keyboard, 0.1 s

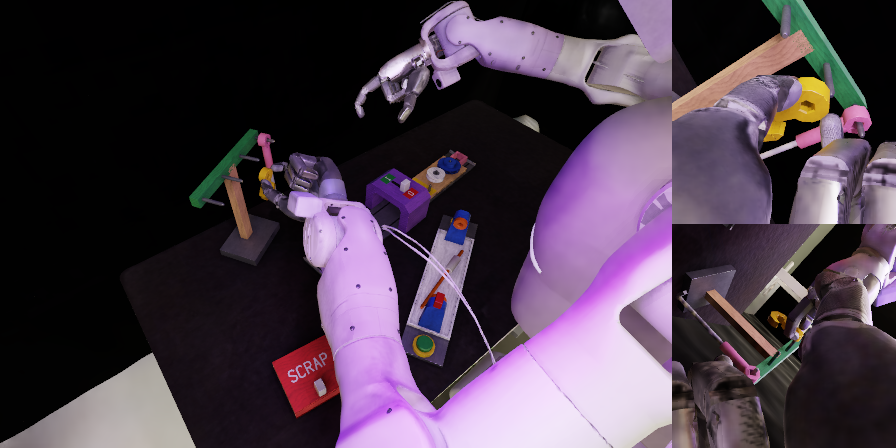R 100 458 708, -22 73 -64, 78 -26 -57, 83, tips -68 -46 200, -66 -141 200, -28 -77 100, -9 -79 93, 10 -87 83. L -124 472 538, -92 -8 40, 40 -17 90, 24, tips -48 80 195, -48 113 196, -23 75 103, -3 77 97, 16 85 87. Camera 703, 0 75 66, 100 1 0

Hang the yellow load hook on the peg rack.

R> z3 L> a7 r1 s7 q1 l3 x24
